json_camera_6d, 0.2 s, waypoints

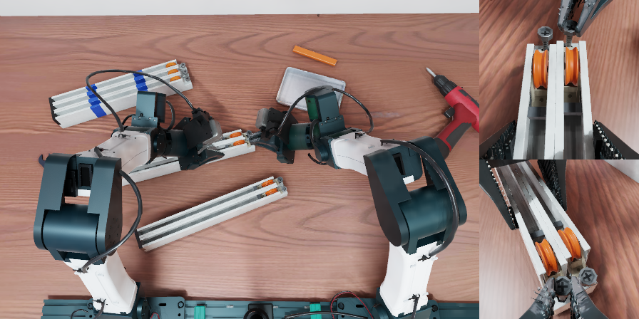R 35 -45 916, -86 2 51, 17 -93 33, 11. L -54 -32 925, 77 2 64, 26 90 -34, 42. Camera 900, -4 -34 -94
{"right": {"position": [0.035, -0.045, 0.916], "rotation": [-0.481, -0.367, -0.796, 0.167, -0.930, 0.328], "gripper": 0.011}, "left": {"position": [-0.054, -0.032, 0.925], "rotation": [0.585, -0.428, -0.689, 0.257, 0.903, -0.343], "gripper": 0.042}}

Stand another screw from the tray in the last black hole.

{"right": {"position": [0.035, -0.046, 0.917], "rotation": [-0.481, -0.373, -0.794, 0.168, -0.928, 0.334], "gripper": 0.024}, "left": {"position": [-0.055, -0.032, 0.925], "rotation": [0.585, -0.428, -0.689, 0.257, 0.904, -0.343], "gripper": 0.000}}
